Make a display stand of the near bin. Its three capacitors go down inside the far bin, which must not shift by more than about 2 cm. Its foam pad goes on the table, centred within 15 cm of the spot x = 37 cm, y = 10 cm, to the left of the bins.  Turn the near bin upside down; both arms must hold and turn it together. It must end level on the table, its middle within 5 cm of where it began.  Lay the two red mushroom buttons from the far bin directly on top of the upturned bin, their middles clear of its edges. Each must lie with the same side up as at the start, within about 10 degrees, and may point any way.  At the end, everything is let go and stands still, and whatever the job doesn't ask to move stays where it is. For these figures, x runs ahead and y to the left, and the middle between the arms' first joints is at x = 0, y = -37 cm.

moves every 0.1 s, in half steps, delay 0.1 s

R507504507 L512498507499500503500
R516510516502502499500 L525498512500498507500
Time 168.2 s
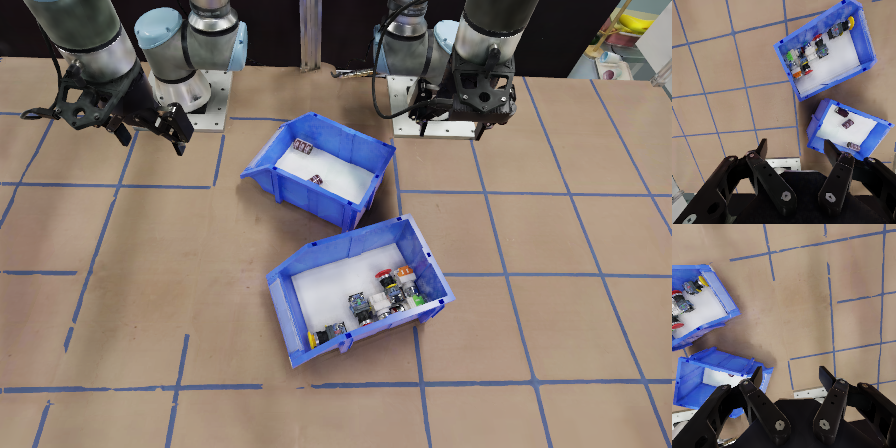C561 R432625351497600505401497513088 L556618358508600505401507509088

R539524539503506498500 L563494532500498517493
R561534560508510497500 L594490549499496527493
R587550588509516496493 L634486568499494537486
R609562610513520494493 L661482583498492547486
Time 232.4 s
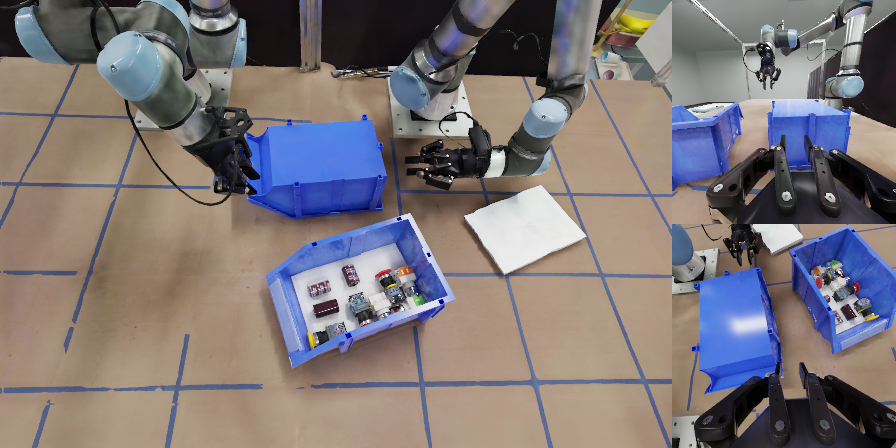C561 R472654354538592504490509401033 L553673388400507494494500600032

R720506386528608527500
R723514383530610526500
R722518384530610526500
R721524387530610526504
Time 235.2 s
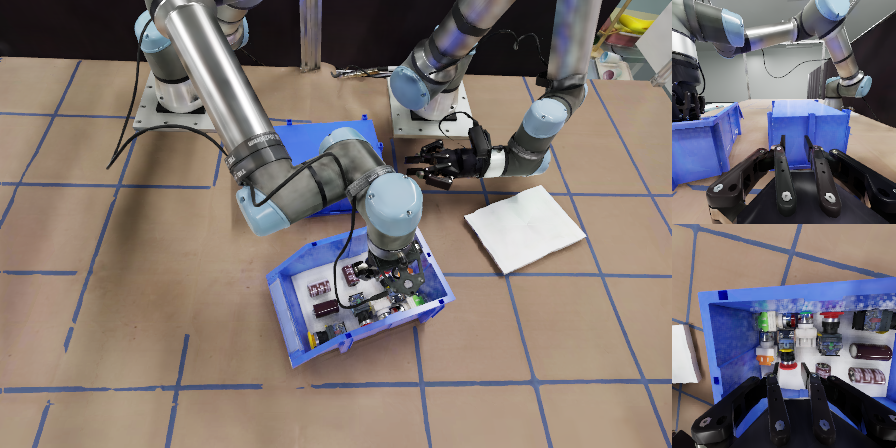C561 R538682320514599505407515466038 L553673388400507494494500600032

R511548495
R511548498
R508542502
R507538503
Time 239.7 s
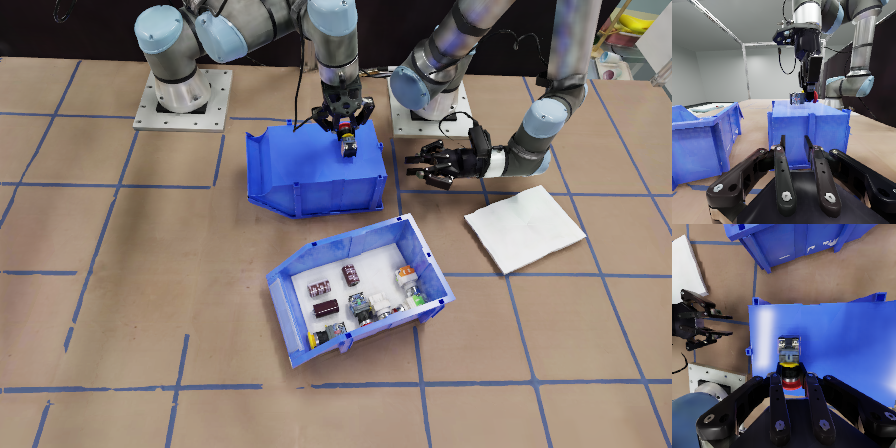C561 R516663398515599503403515483030 L553673388400507494494500600032

R498504504500500500518
R498504501
hold
hold
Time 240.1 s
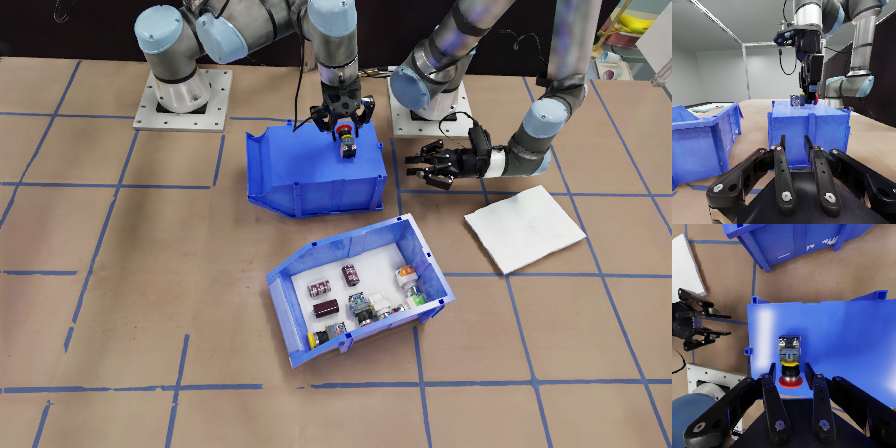C561 R516663399515599502403515484049 L553673388400507494494500600032

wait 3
R500484500
R500472500
R502440482
R504410463498498501500
R509424407498494504500
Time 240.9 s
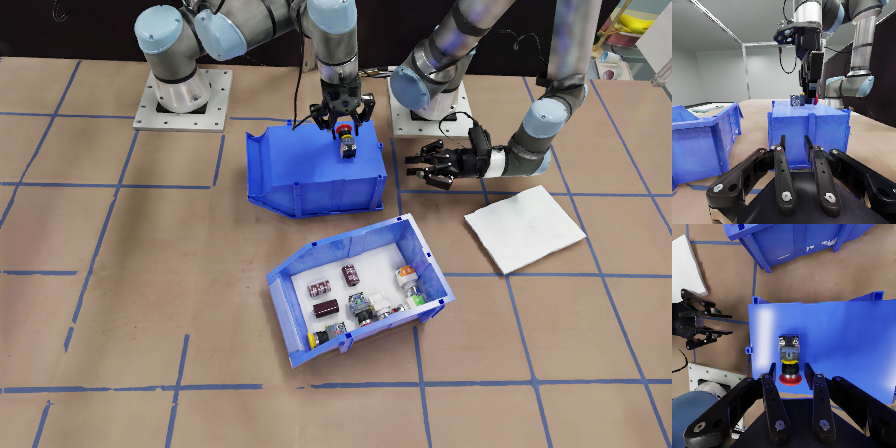C561 R515661398515599503403515484048 L553673388400507494494500600032

R513446356497490507500
R515472310497488509500
R517494280496486512500
R518506265496486512500
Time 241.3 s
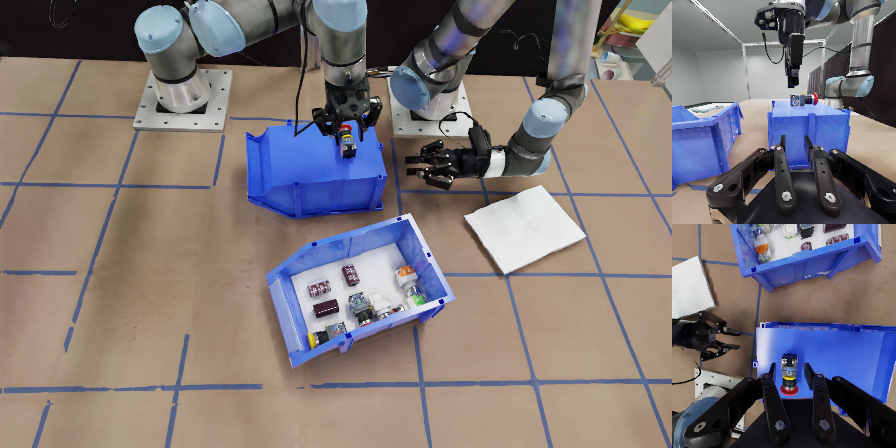C561 R517653383513599502403513480048 L553673388400507494494500600032

R518512257496484512500
R518516255496484512500
R517516253496484512500
R517518253497484514500
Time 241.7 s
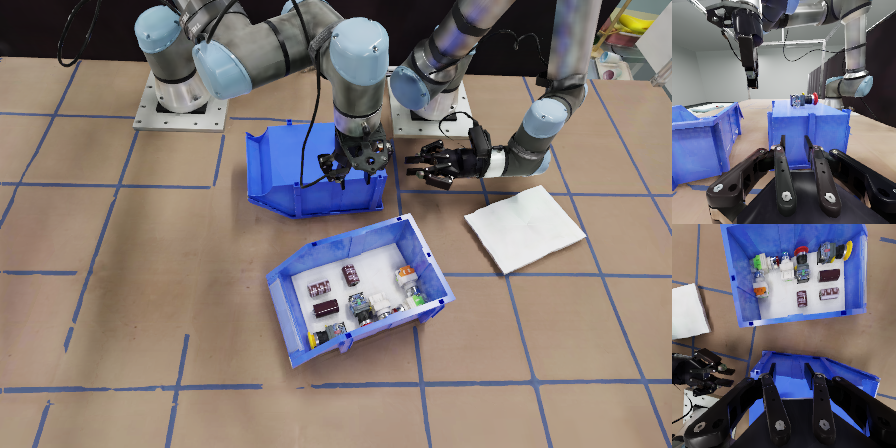C561 R519654355508600501404508474048 L553673388400507494494500600032

R517518253497484514500
R515548278498486511500
R515576306498488511500
R510608362497492507500
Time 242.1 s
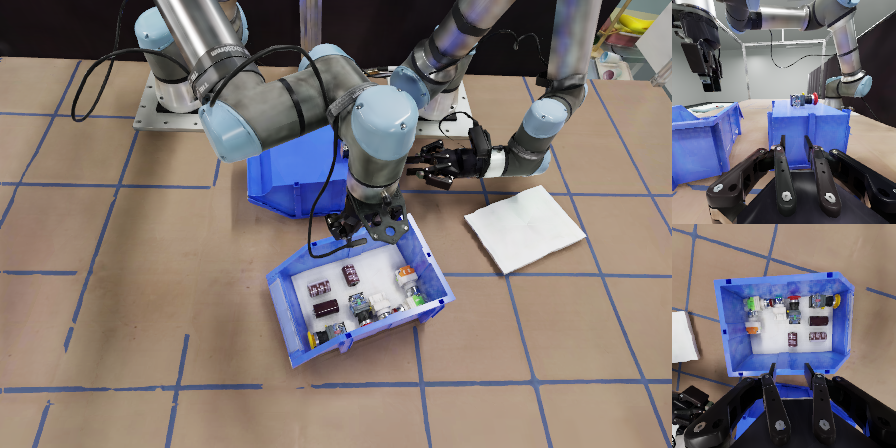C561 R522657325502600500405502467048 L553673388400507494494500600032

R505630409499494506500
R502620450
R501604473
R501572487
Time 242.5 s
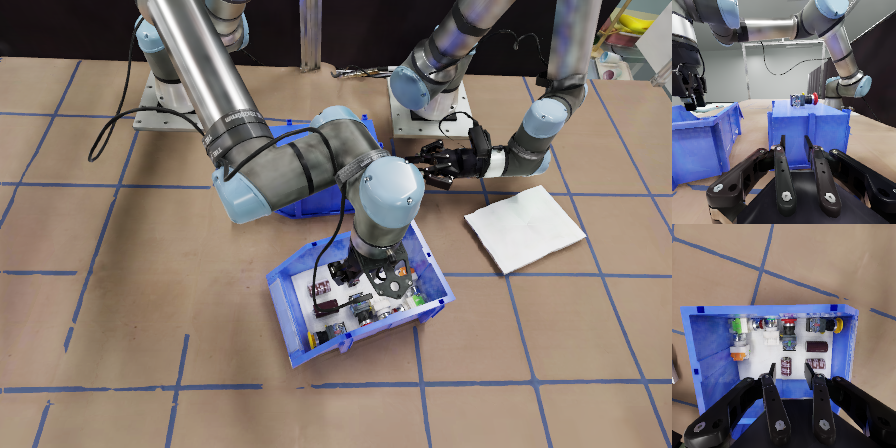C561 R523670312500600500406500465048 L553673388400507494494500600032

R499546496
R499526498
R500514500
R500508500
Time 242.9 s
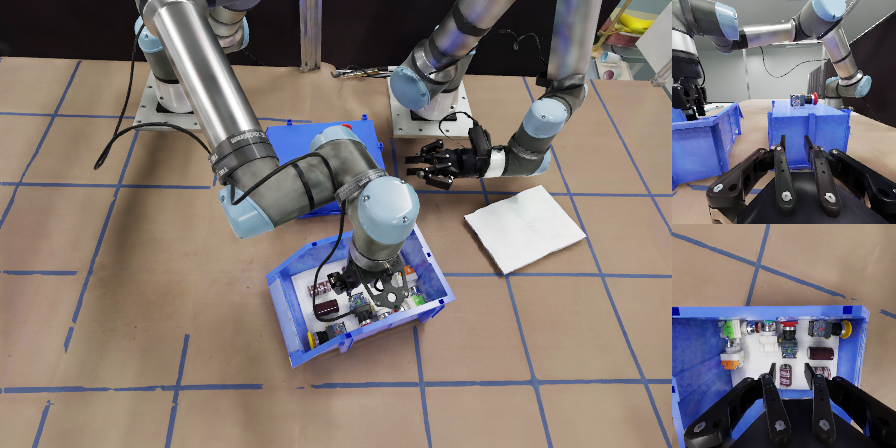C561 R523677311500600500407500464048 L553673388400507494494500600032

R500504500
hold
hold
hold
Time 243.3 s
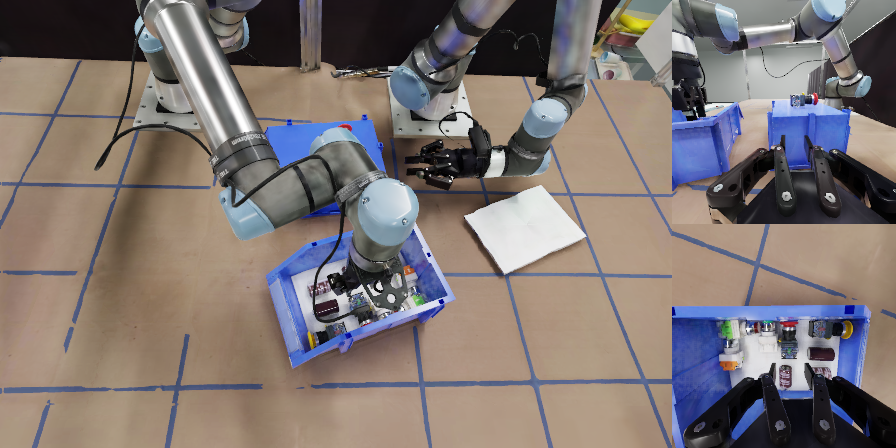C561 R523678311499600500407499464048 L553673388400507494494500600032

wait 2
R500510500
R499522498500498500500
R499534498
R499544498
R499548498
R499548498
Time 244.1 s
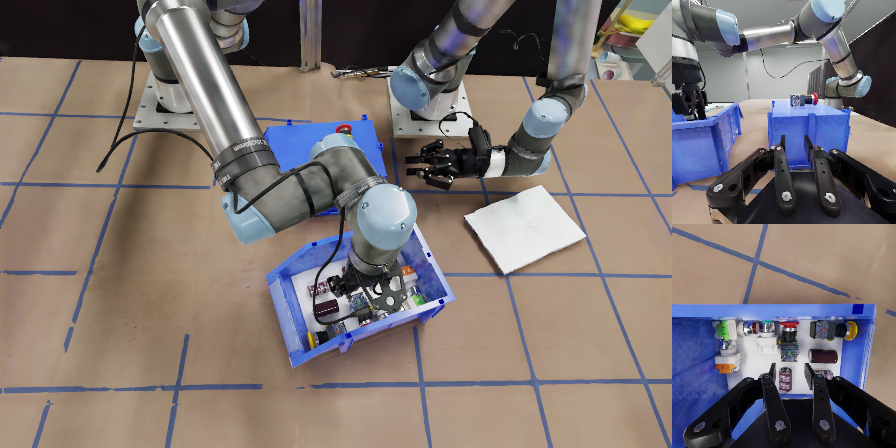C561 R523681311499600500407499464048 L553673388400507494494500600032

R497548499
R497548499
R497542499
R499536498
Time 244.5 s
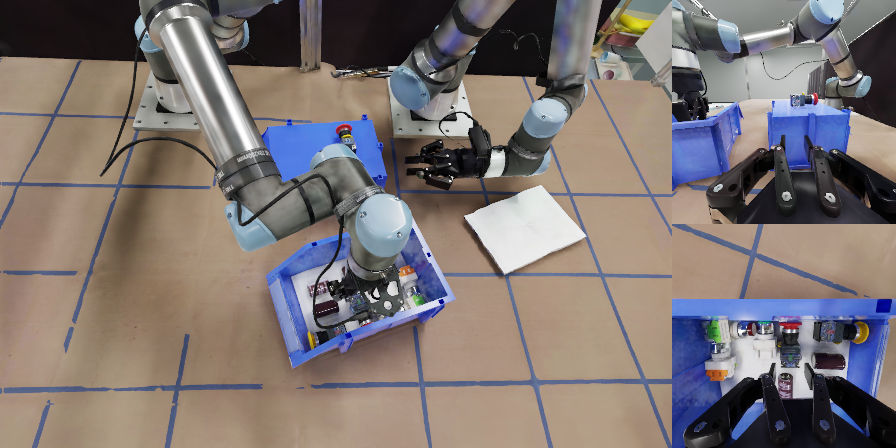C561 R523687311499600500407499464048 L553673388400507494494500600032

R499524498
R499514498
R499508498499500498470
R499504498499500498470
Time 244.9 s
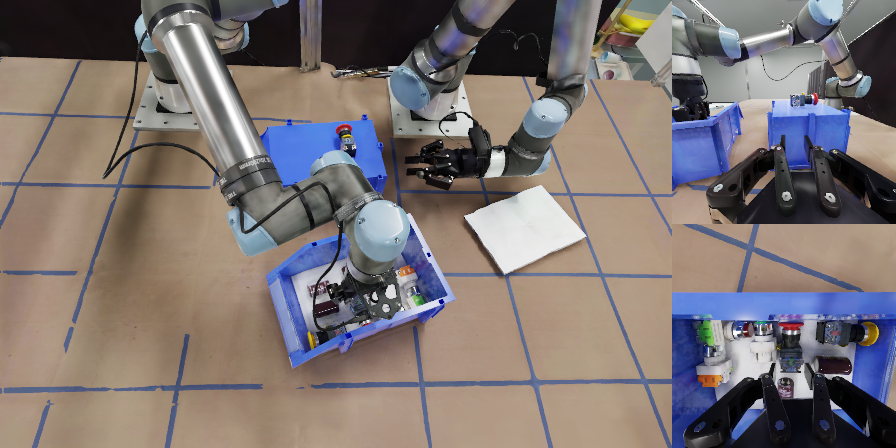C561 R523690311499600500407499464048 L553673388400507494494500600032

R499504498499500498470
R500500500
R500498500500500500478
R500496500500500500485
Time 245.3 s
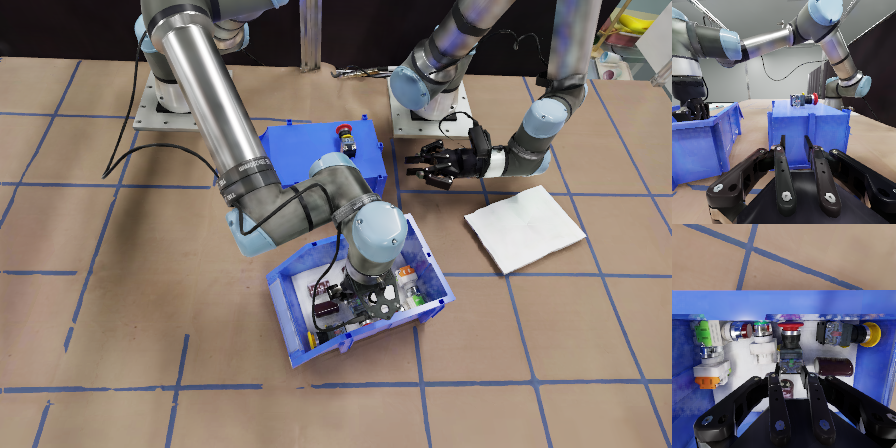C561 R522691311500600500407500464033 L553673388400507494494500600032

R500496500500500500485
R500496500500500500485
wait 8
R499488503
R499474506
R497448507
R497426509
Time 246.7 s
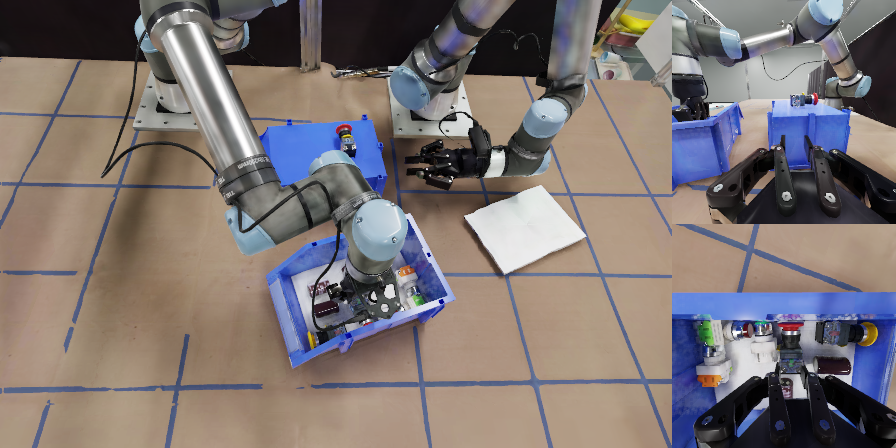C561 R522689311500600499407500464033 L553673388400507494494500600032

R497388509
R498356508
R495332521
R491316533
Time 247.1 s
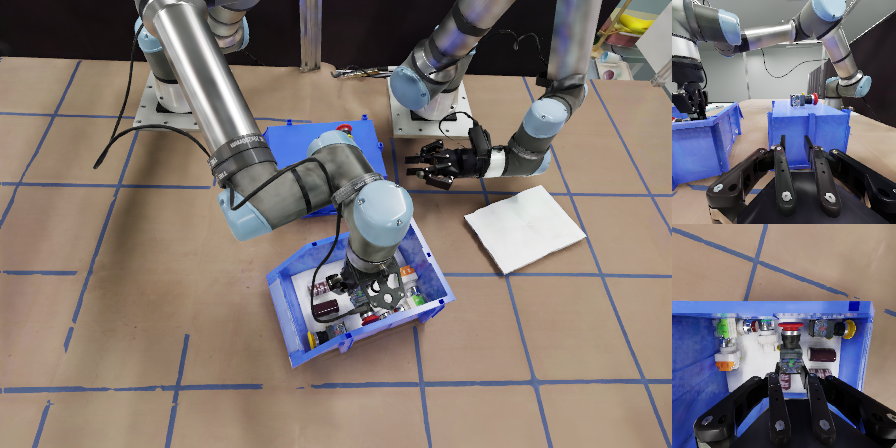C561 R522677312500600499407500464033 L553673388400507494494500600032

R473350581500506500490
R456388627500508500490
R442432666501512502490
R432466694501514502490
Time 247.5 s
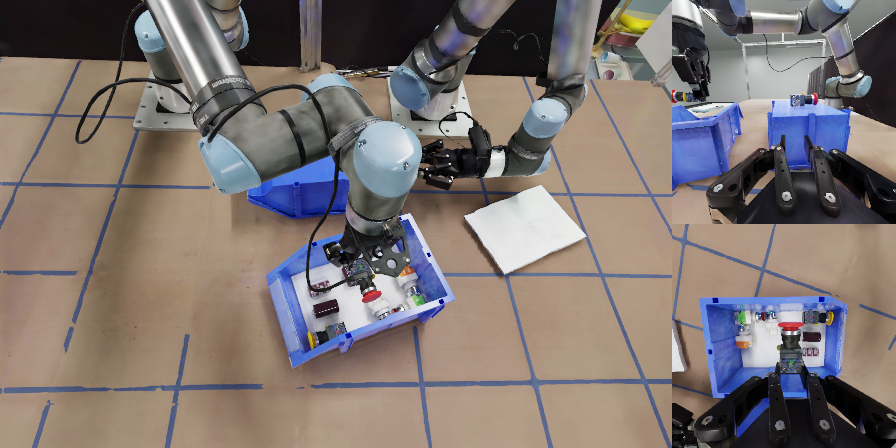C561 R519658319500600499406500465033 L553673388400507494494500600032

R427486708501514502490
R424496715500514500490
R422502718500516500490
R420504720500516500490
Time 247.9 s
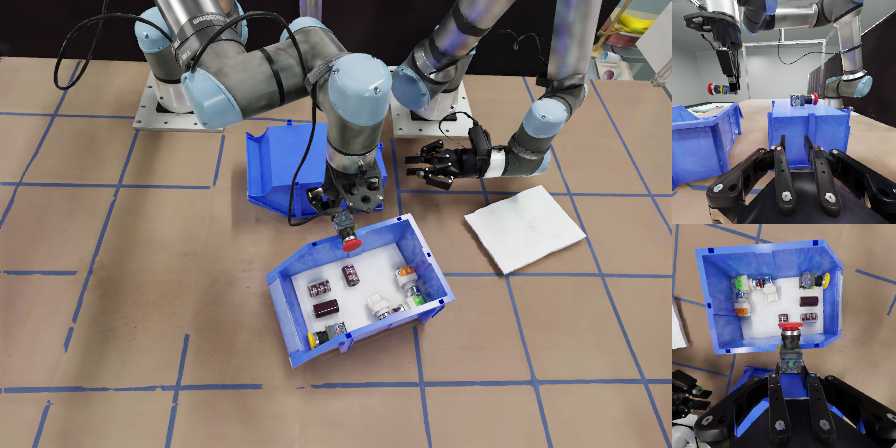C561 R511655343500600500404500471033 L553673388400507494494500600032

R420504720500516500490
R420506720500516500490
R422506718500514500490
R422506716502514499490
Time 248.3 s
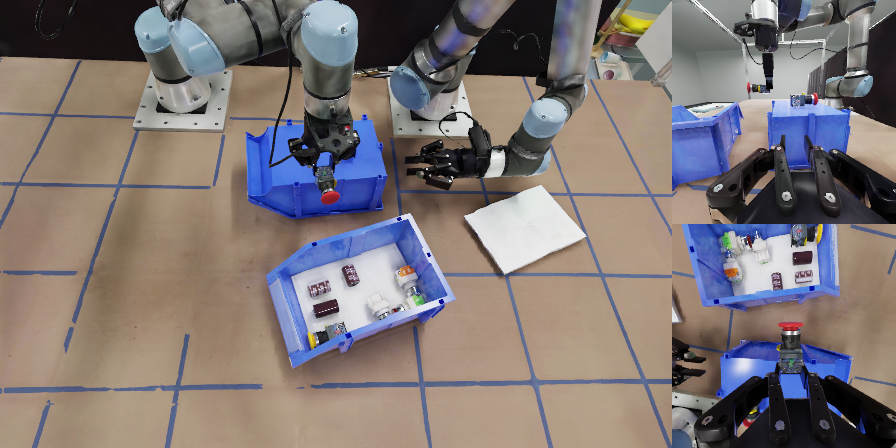C561 R502654369500600499403500477033 L553673388400507494494500600032

R434526686502512499490
R444546655502510499490
R461554606501508502490
R475554566
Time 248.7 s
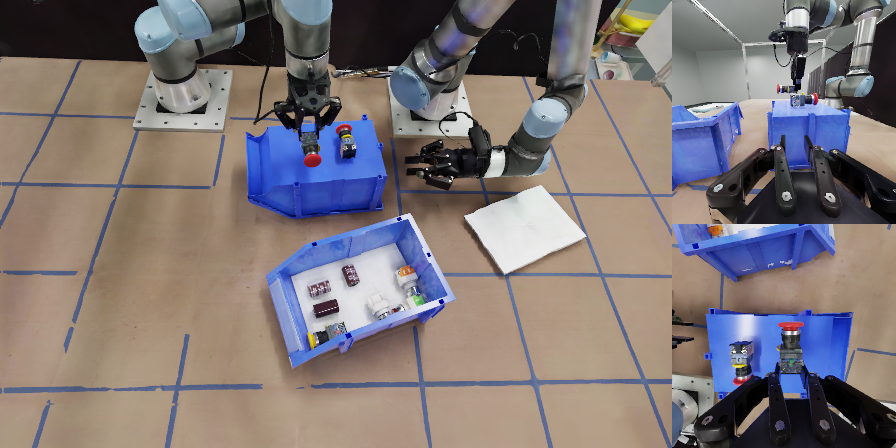C561 R494657392500600499402500482033 L553673388400507494494500600032

R486540536501504502519
R494528519501502502519
R497518509500500500519
R497512507500500500519
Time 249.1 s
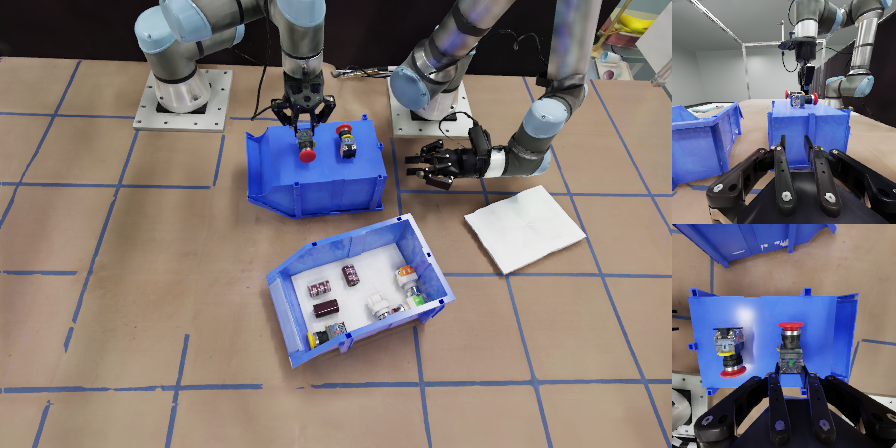C561 R491661398500600500401500484033 L553673388400507494494500600032

R498508504500500500518
R498506504
R499504503
hold
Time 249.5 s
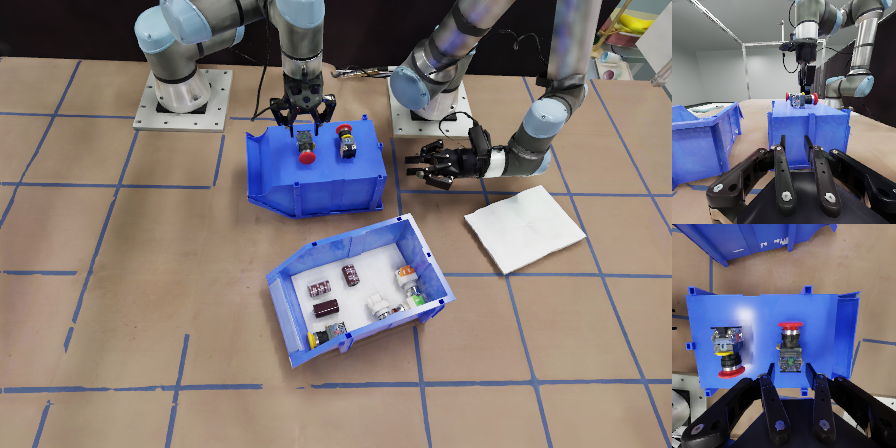C561 R491662398500600499401500484052 L553673388400507494494500600032

hold
R498490501
R500478500
R500444500
R502412499
R502388499
R500374500
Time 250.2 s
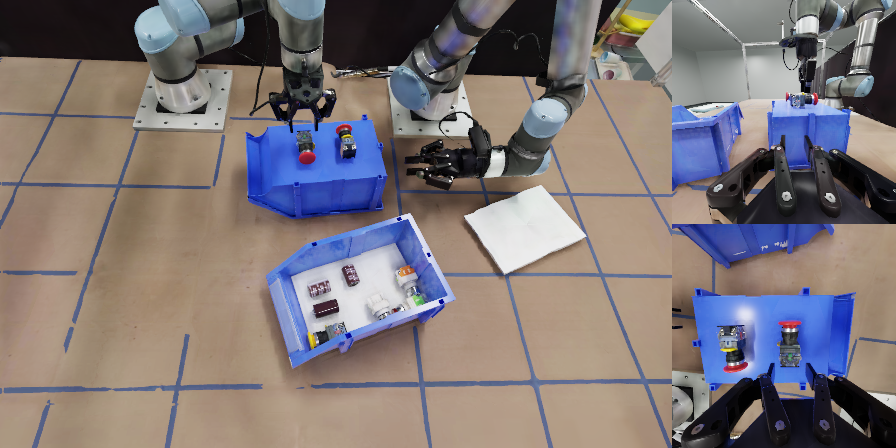C561 R491657399500600500401500484052 L553673388400507494494500600032

R500388500
R500406500
R500436500
R500460500
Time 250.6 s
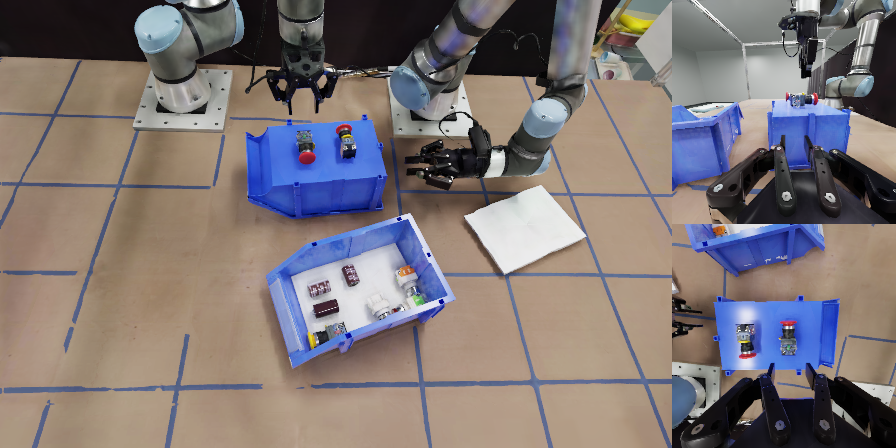C561 R491644399500600500401500484052 L553673388400507494494500600032

R500476500
R499486498
R499492498
hold
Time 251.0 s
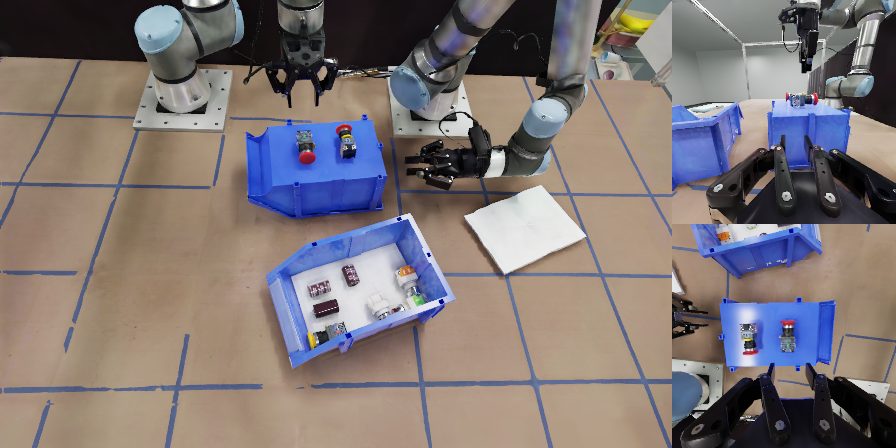C561 R491640399500600500401500484052 L553673388400507494494500600032

hold
R500504500
R500504500
R500504500
R500504500
R500504500
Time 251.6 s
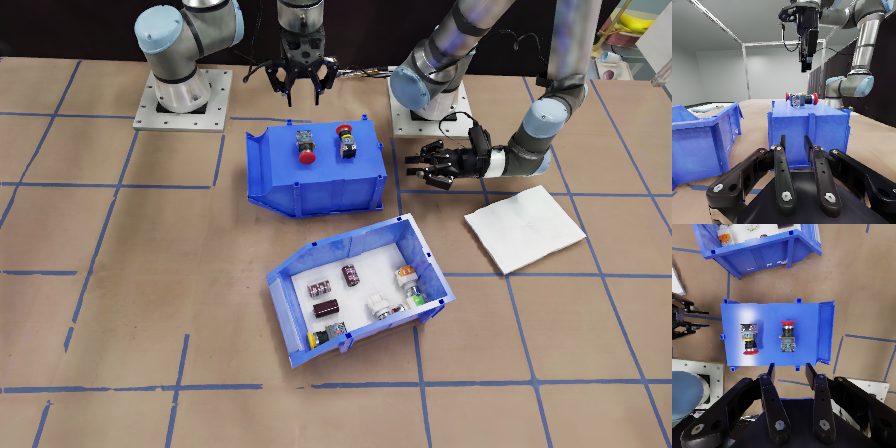C561 R491640399500600500401500484052 L553673388400507494494500600032

hold
hold
hold
hold
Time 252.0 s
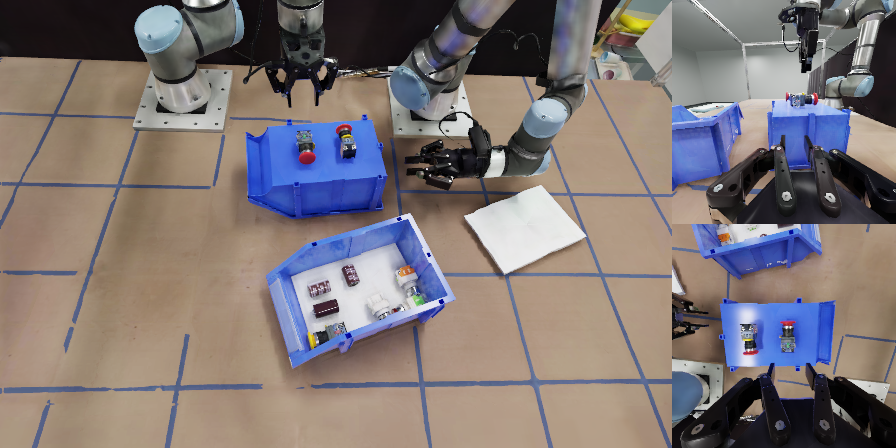C561 R491640399500600500401500484052 L553673388400507494494500600032

hold
hold
hold
hold
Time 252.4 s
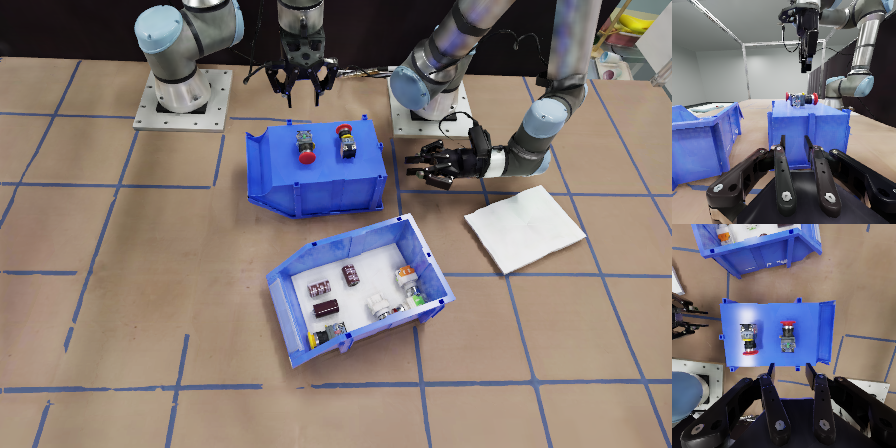C561 R491640399500600500401500484052 L553673388400507494494500600032

hold
hold
hold
hold
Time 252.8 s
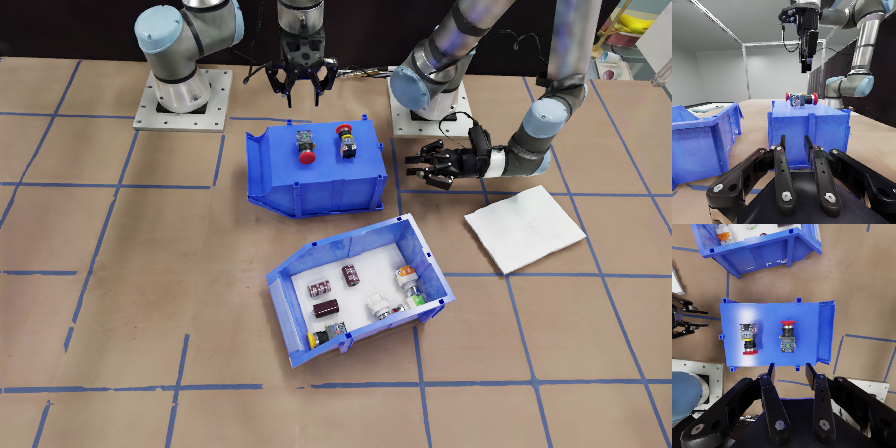C561 R491640399500600500401500484052 L553673388400507494494500600032

done
